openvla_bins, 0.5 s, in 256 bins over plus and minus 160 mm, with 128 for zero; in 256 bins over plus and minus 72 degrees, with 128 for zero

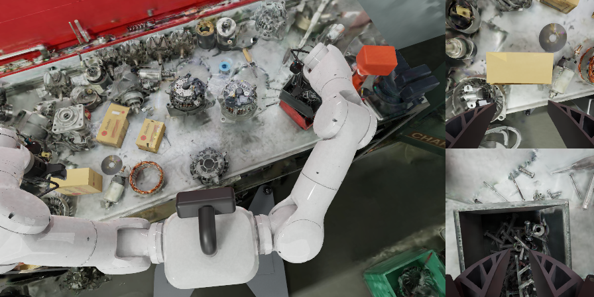R 305 -229 1166, -5 14 99, 67 -73 14, 22. L -542 96 946, 0 35 94, 99 -11 4, 70. Camera 1150, -1 -35 -94

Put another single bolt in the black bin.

100 98 82 125 127 115 75 128 128 128 128 128 128 225
